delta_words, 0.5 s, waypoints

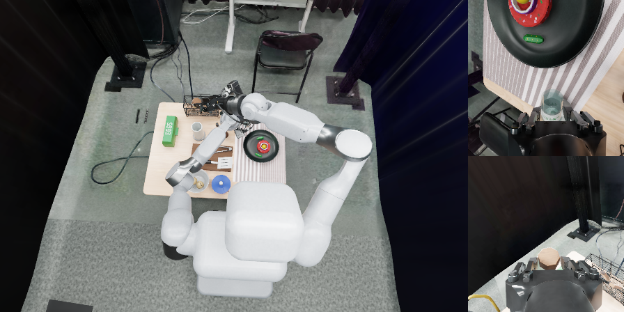R -151 903 587, -79 50 37, 56 33 76, 40. L 75 1282 707, 30 84 46, -86 45 -26, 38. Camera 1351, 1 94 35, 100 -1 0

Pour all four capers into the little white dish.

R right 0 close 40 L left 1 up 7 away 7 tipnear 10 tipright 2 close 38
